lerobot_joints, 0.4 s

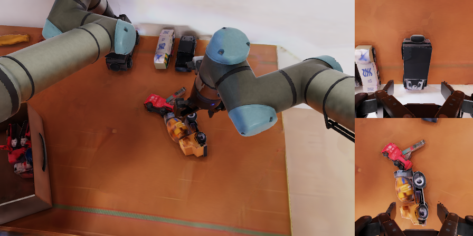R joints 113 -82 112 -131 -82 190, 436 -13 145, 12 19 -97, 27 -95 -16, 75. L joints 69 -61 87 -139 -84 -13, 762 266 155, 39 -3 -92, 11 99 1, 86. Camera -7 -16 856, 52 7 -85, 4 -100 -5
{"right_j1.pos": 113.1, "right_j2.pos": -81.8, "right_j3.pos": 111.8, "right_j4.pos": -131.4, "right_j5.pos": -82.2, "right_j6.pos": 189.5, "right_grip.pos": 86, "left_j1.pos": 69.0, "left_j2.pos": -60.5, "left_j3.pos": 86.5, "left_j4.pos": -138.9, "left_j5.pos": -83.9, "left_j6.pos": -12.7, "left_grip.pos": 98}

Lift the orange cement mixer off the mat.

{"right_j1.pos": 120.6, "right_j2.pos": -80.1, "right_j3.pos": 119.4, "right_j4.pos": -143.8, "right_j5.pos": -92.3, "right_j6.pos": 191.3, "right_grip.pos": 85, "left_j1.pos": 69.0, "left_j2.pos": -60.5, "left_j3.pos": 86.5, "left_j4.pos": -138.9, "left_j5.pos": -83.9, "left_j6.pos": -12.7, "left_grip.pos": 97}
